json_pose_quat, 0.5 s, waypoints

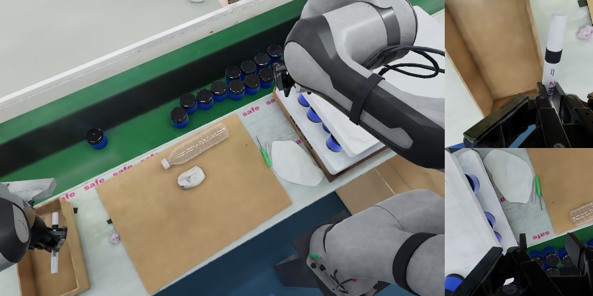R 349 -328 355, 1 0 -100, 36 93 1, 50. L 348 348 161, -17 6 -98, -38 -92 0, 13. Camera 74 23 970, 35 -19 -92, -48 -88 0
{"right": {"position": [0.349, -0.328, 0.355], "rotation": [0.007, 0.182, 0.983, 0.002], "gripper": 0.050}, "left": {"position": [0.348, 0.348, 0.161], "rotation": [0.015, -0.977, 0.194, 0.088], "gripper": 0.013}}

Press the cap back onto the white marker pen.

{"left": {"position": [0.346, 0.395, 0.143], "rotation": [0.009, -0.984, 0.083, 0.157], "gripper": 0.000}}
